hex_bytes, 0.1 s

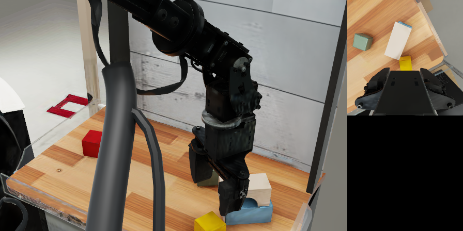R 48 353 394, 0 100 0, 46 1 -89, 55. Camera 436, 0 54 84, 100 0 0

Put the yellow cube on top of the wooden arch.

7F68048407FD7FA7AA018
